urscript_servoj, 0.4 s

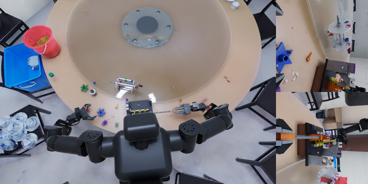R joints -53 -68 130 -69 -66 -74 55, 220 -298 111, -1 97 -25, 100 1 0, 14. L joints -41 73 -111 -65 71 -59 -44, 302 368 65, 39 -83 -39, -89 -45 4, 106. Camera 10 4 1258, 33 -1 -94, -9 -100 -2
servoj([-0.9332, -1.1918, 2.2657, -1.1971, -1.1601, -1.3002, 0.9587]) # right
rq_move(221) # right
servoj([-0.7126, 1.2767, -1.9414, -1.1416, 1.2335, -1.0306, -0.7637]) # left
rq_move(1) # left

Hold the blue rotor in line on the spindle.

rq_move(255) # right
servoj([-0.6435, 1.2049, -1.9496, -1.0414, 1.2229, -1.1269, -0.7551]) # left
rq_move(0) # left
